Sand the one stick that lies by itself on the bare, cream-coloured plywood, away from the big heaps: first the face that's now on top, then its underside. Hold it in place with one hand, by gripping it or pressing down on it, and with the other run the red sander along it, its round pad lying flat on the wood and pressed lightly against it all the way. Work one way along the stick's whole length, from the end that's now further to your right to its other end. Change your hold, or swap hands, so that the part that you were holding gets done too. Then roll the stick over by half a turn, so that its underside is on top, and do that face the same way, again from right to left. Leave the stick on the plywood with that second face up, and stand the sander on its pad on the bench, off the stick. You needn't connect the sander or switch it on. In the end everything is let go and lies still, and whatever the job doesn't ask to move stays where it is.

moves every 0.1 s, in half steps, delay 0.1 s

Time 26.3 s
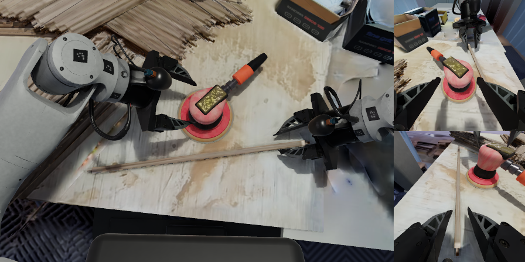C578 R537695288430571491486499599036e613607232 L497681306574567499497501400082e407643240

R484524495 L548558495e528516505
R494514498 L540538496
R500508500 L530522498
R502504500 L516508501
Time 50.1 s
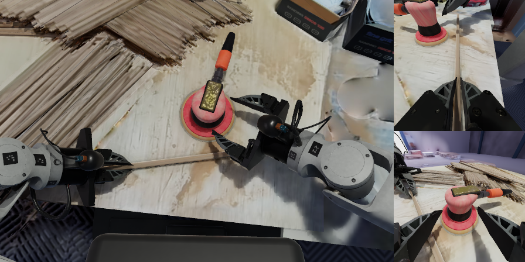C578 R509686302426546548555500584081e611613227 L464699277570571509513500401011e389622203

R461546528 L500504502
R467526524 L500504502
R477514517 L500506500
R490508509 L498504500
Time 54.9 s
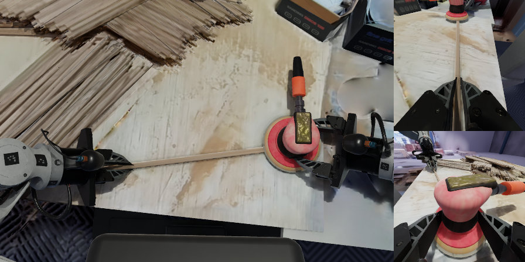C578 R545693289416547527531499595064e615599224 L464700277570570509513500401011e389622204

R474502491
R473502489
R473502489
R471504490
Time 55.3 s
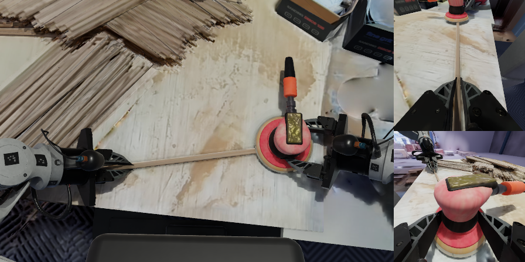C578 R541693289416547527531499595064e615600224 L464700277570570509513500401011e389622204

R465502490
R473502489
R475502489
R475502489
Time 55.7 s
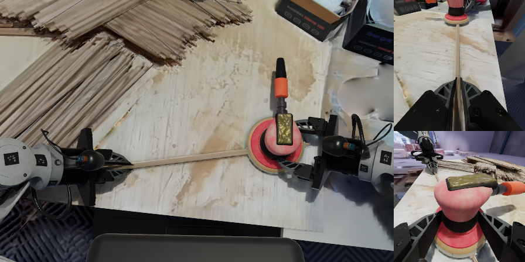C578 R536693289416547527531499595064e615601224 L464700277570570509513500401011e389622204

R475502489
R473502489
R473502489
R473502489
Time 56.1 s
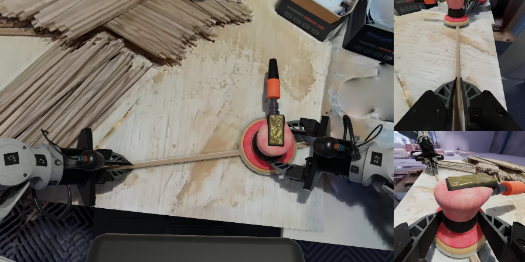C578 R532693288416547527531499595064e615603224 L464700277570570509513500401011e389622204

R471502490
R473502489
R477502489
R475502489
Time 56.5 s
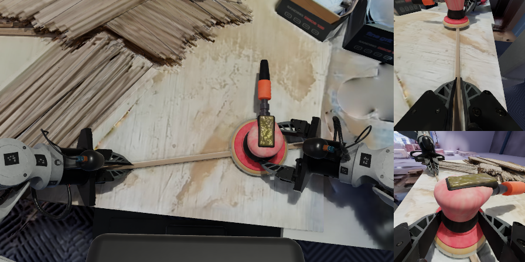C578 R528693288416547527531499595064e614604224 L464700277570570509513500401011e389622204

R473502489
R473502489
R473504489
R473502489
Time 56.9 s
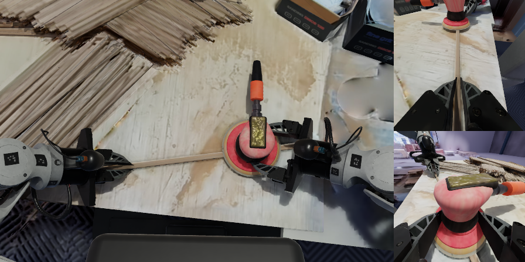C578 R523693287416547527531499595064e614606225 L464700277570570509513500401011e389622204

R473504489
R473504489
R471504488
R471504488
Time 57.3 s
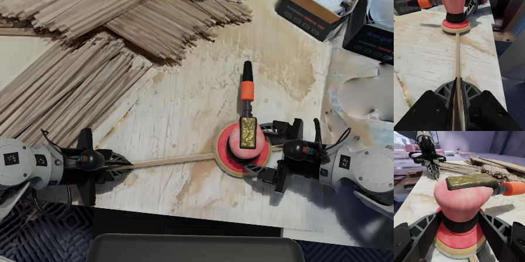C578 R519693287416547528531499595064e613608225 L464700277570570509513500401011e389622204

R473504487e493520490
R477504487e493518490
R479504489
R479504489
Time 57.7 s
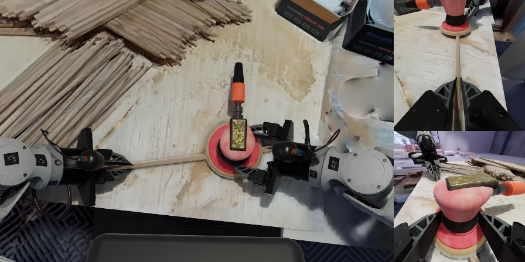C578 R514693286416547527531499595064e612611224 L464700277570570509513500401011e389622204

R479504489
R479504489
R479502489
R481502489
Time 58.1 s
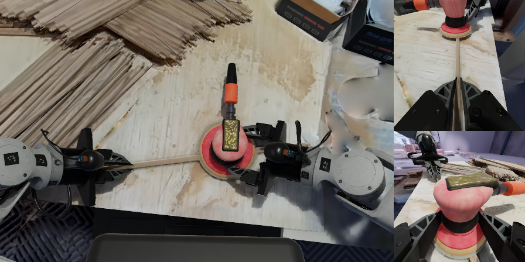C578 R510693286416547527531499595064e611613224 L464700277570570509513500401011e389622204

R479502489
R477502491
R473504489
R483504491
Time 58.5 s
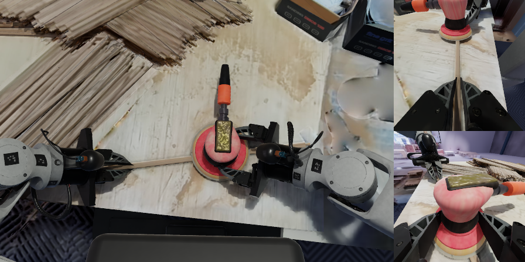C578 R507693285416547527531499595064e610615224 L464700277570570509513500401011e389622204

R491486490
R496470492
R496474494
R490484501
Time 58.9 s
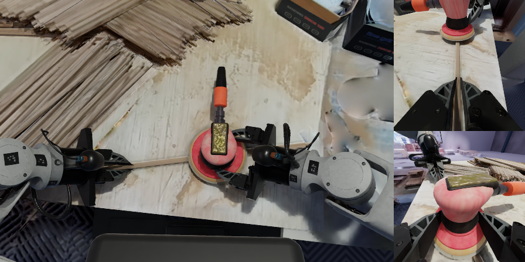C578 R505691283416548526530501595064e611614224 L464700277570570509513500401011e389622204

R490494503
R488492501
R500500500500500500490
R500500500
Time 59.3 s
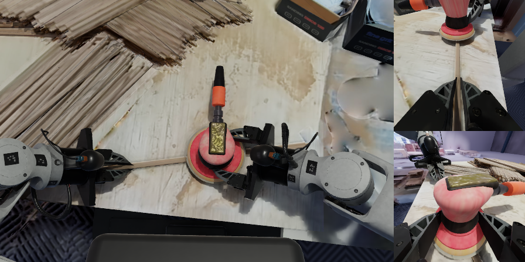C578 R505691284416548526530500595064e611614224 L464700277570570509513500401011e389622204

hold
R496494500
R496494500
R496494500
R496494500
R496494500
R498496500
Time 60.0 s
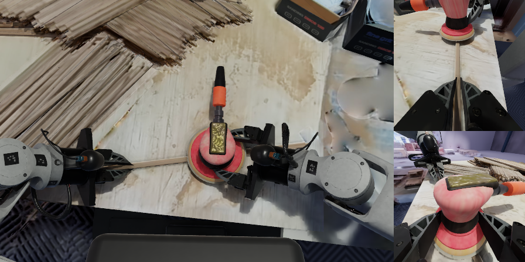C578 R505691284417548526530500595064e611614224 L464700277570570509513500401011e389622204

hold
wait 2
R497498514500504500490
R495498526500510500490
R489494561502520500490
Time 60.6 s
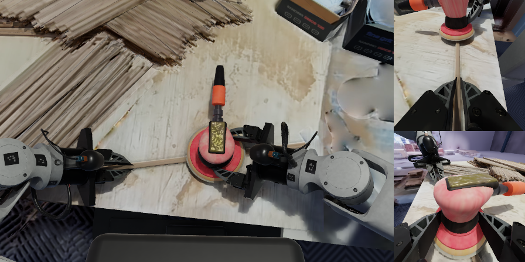C578 R504691285417548528532501595064e610615225 L464700277570570509513500401011e389622204

R486492585502528500490
R483498595502532502490
R487510591502530502490
R493524550502516500490
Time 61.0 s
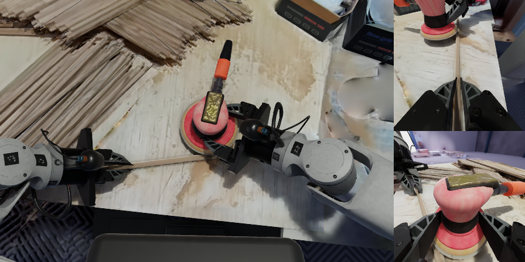C578 R501690301423547544550501587064e606622226 L464700277570570509513500401011e389622204

R499530520e480530493
R504528502e487518491
R502518500
R504508504
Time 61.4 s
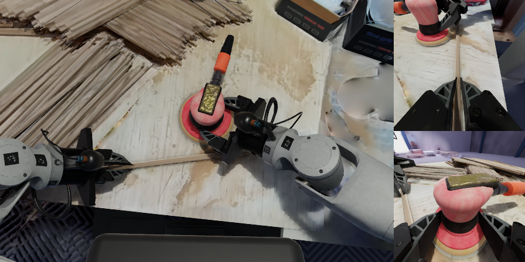C578 R500695305425547547553500585064e603628226 L464700277570570509513500401011e389622204

R502504502
hold
hold
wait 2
R502502500500502500519 L500500500498500500540
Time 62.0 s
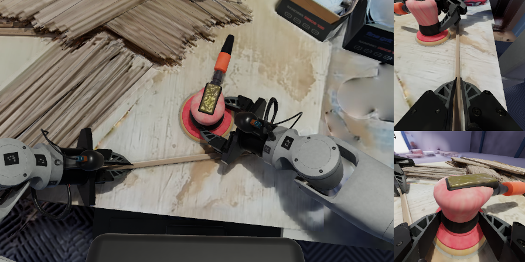C578 R500695305425547547553500585064e603628226 L464700277570570509513500401011e389622204

R504500498500502500519 L500498500498500500540
R514492491498500500516 L502484500500500500540
R527492481 L502470500500500500540
R558474463 L516438507500498498531
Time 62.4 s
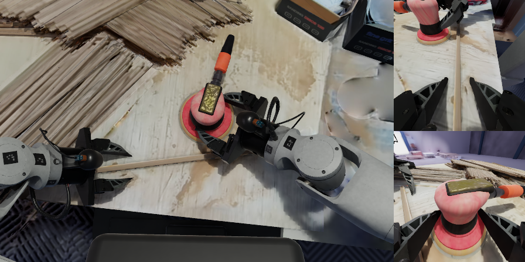C578 R502692305425545548554500584080e604625225 L463699277570571509513500401058e389622204

R581458446 L529414514500496498517
R593476445497478486500 L560422537504486496505
R590500451495454476500 L585444556504478494500
R594516469494444470500 L601452563504476492500
